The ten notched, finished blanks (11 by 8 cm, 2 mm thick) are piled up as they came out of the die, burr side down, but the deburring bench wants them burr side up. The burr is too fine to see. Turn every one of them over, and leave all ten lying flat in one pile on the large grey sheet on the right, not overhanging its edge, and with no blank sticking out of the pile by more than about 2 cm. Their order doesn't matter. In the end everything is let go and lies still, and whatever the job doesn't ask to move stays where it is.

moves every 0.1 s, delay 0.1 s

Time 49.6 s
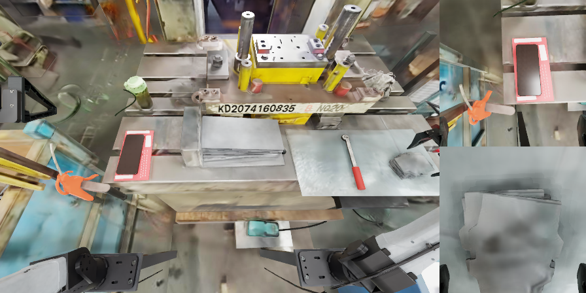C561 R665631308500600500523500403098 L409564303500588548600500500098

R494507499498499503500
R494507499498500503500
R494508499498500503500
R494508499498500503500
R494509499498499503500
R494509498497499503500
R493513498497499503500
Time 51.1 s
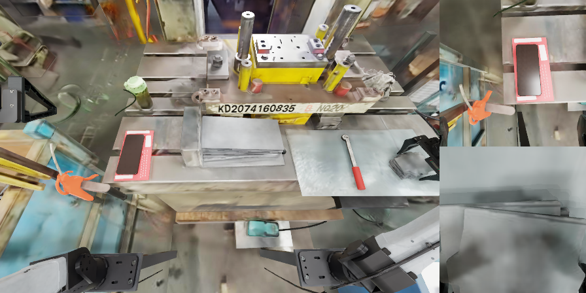C561 R664640308499600500524500403098 L409564303500588548600500500098

R494515499498500503500
R494514499498500503500
R494514499498500503500
R494514499498499503500
R494514499498499503500
R494514499498499503500
R494514499498500503500
R495514499498500503500
R494514499498500503500
R494515499498499503500
R494514499498499503500
R494514499498499503500
R494514499498499503481 L504500499501500499464
R494514499498498503481 L509500499501500498464
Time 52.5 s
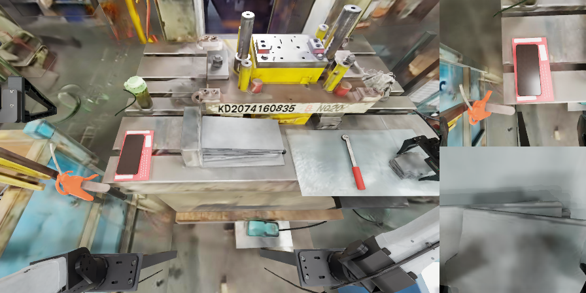C561 R664640308499600500524500403098 L409564303500588548600500500098

R494515498497494503489 L517500499502499496481
R493514498497490503500 L524499500503499494500
R492514497497480503500 L532500500504497492500
R492514497497471503500 L537500500504495490500
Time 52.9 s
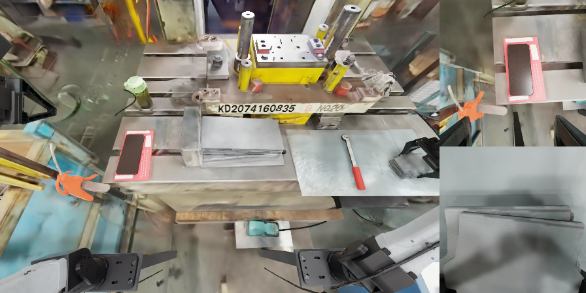C561 R665640308500600500527500404081 L415564303503587549600497498063

R491514497497465503500 L547502500504494487500
R491514497497462503500 L553502501504492484500
R492514497497467503460 L562504501505491481500
R492514496497473503460 L568505502505490478500
